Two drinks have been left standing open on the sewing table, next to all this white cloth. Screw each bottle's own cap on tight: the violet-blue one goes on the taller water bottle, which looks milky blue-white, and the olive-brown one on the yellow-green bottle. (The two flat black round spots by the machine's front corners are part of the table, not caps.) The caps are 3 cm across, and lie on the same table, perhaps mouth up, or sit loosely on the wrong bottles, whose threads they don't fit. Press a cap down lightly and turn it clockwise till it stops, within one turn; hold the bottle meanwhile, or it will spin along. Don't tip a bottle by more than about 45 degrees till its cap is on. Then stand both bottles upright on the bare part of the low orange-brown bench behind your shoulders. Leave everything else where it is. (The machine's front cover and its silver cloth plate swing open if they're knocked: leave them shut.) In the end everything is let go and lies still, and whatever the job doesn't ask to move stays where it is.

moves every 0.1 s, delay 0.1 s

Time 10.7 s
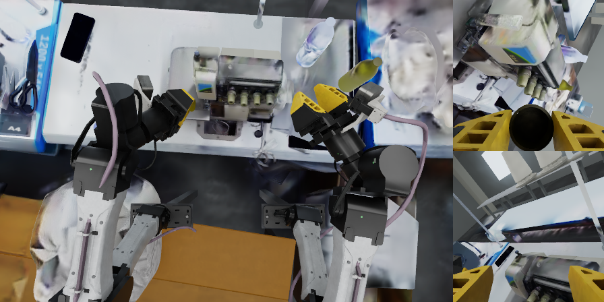C586 R537619288450506586575552540057 L480642289559561553540421546030

R486490489502490509500 L531475494489506483490
R485490489502490509500 L533472495489507482490
R487490489502491508500 L532473496490507483490
R487491489501490508500 L532472496489507483490
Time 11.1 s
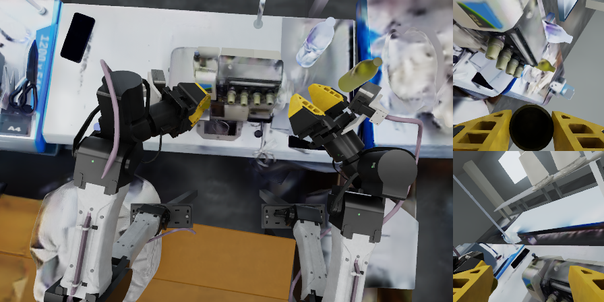C586 R534616287443499582568556547057 L489634288571555544530420552030

R486490488501490509500 L533470497488508483490
R487491489501490508500 L532471498489509484490
R487492489500490508500 L532471498488510485490
R487492489500490508500 L532471498488510485490
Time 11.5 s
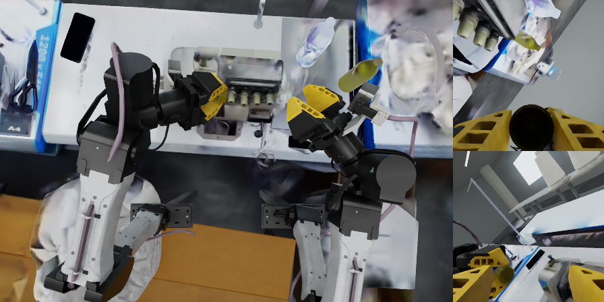C586 R531613285437493577559560554057 L499625289581547535521421557030

R488493489500490508500 L531472498489510486490
R490496491499492506500 L521481496491508489490
R491497493498493505500 L518483497493507490490
R492497494499494504500 L516483498494506491490
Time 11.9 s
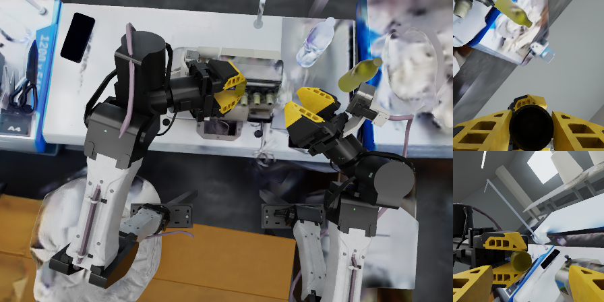C586 R528611283431488572550563559057 L507617290588540525517424563030

R493496494500494504500 L517483498494507492490
R494498495499495504500 L514487498494506493490
R494499496499496503500 L512490498495505494490
R495499497499496503500 L510491498496505494490
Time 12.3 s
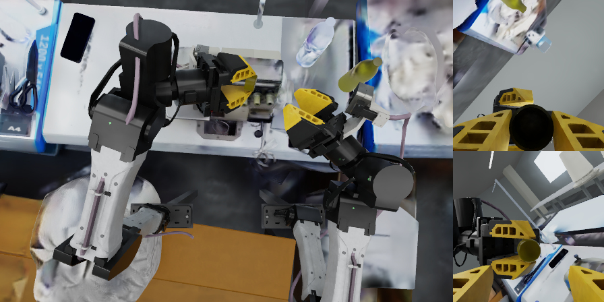C586 R527610282429485569546565561057 L511613291591535520514426566030

R495499497500496502500 L509491499497505495490
R495499497500497502500 L509491499497505495490
R495500498500497502500 L509492499497505495490
R495499498500497502500 L508494498497504496490
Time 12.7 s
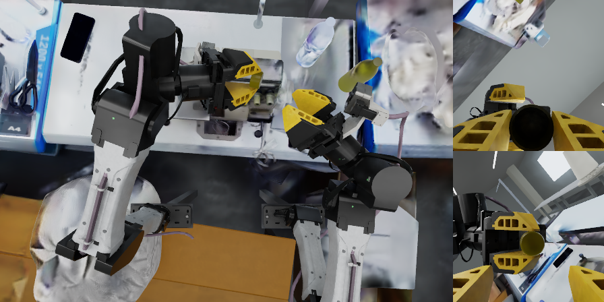C586 R526610281427484567543566562057 L513610291593532517513427567030

R497499498 L506496498498504497490
R497500498 L504497498499503497490
R497500498 L503498498500503498490
R498500498 L502499498499503498490
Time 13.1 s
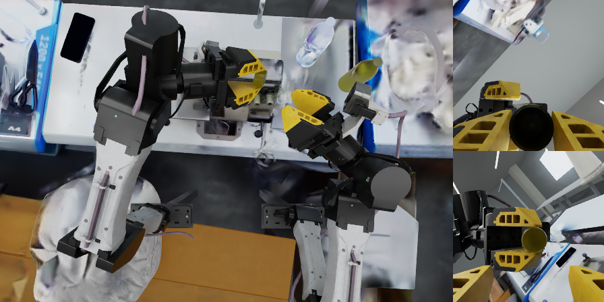C586 R526610281427483566541567562057 L515609291594531515512428568030

R498499499 L502500498499503499490
R499499499 L502500499
hold
hold
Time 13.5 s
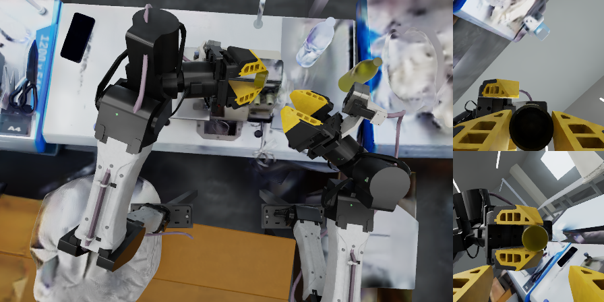C586 R525610281426483565540567563057 L515609291595530513513428568030

hold
hold
hold
hold
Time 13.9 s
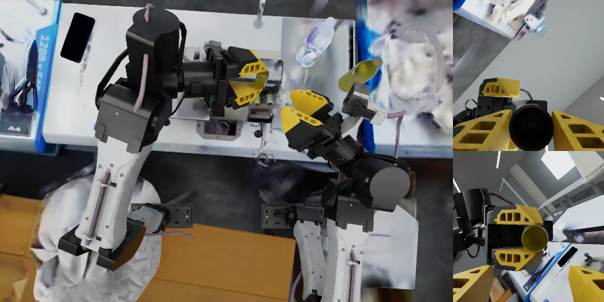C586 R525610281426483565540567563057 L515609291595529513513428569030

hold
R492499506
R485498513
R490497514
R494493516502505500500
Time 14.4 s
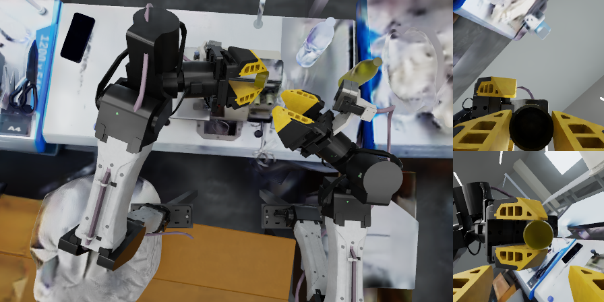C586 R521611282423484562537568563057 L515609291595530512513429569030

R494487515504506499500
R492485515504505499500
R497486512504505499500
R499487510504505499500
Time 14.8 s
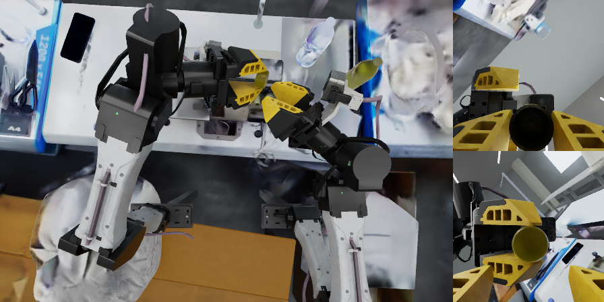C586 R517612286424485563537569562057 L515609291595530512513429569030

R499487509504505499500
R497487509504504499500
R497487509504504499500
R498488509504504499500
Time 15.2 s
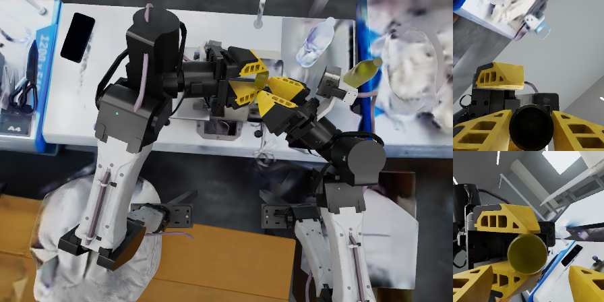C586 R515611288424485563538569562057 L515609291595530512513428569030

R498487509504504499500
R499487508504504499500
R501486505504504499500
R503487504504504500500
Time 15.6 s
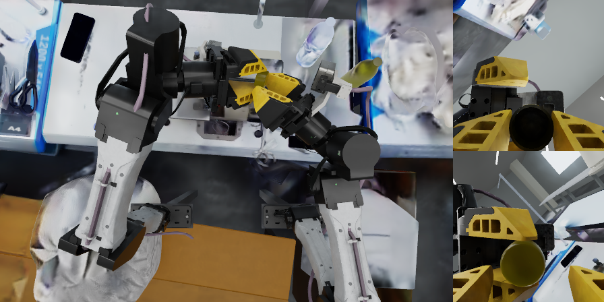C586 R514612290424485564538569562057 L515609291595530512513428568030

R503487503504503500500
R503488502504503499500
R503488502504503499500
R502490501503502499500
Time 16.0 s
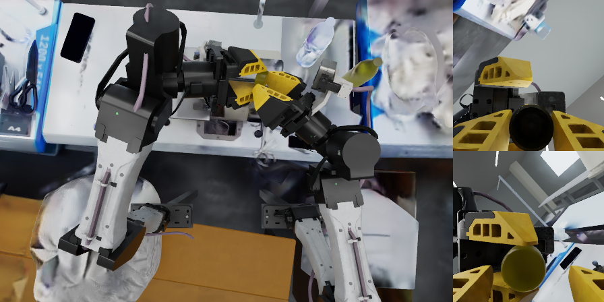C586 R514610290425484565539568562057 L515609291595530512513428568030

R502494501
R501499501
hold
hold
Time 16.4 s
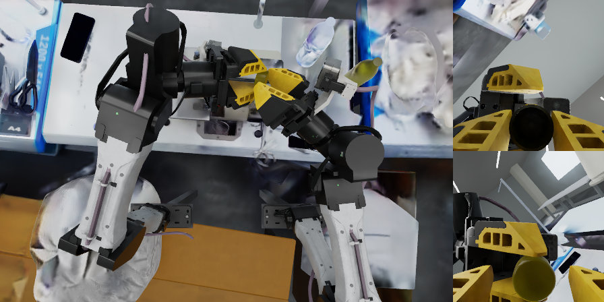C586 R514608290426483565540566563057 L515609291595530512513428568030

hold
hold
hold
R501500501500500500460
R501500501500500500460
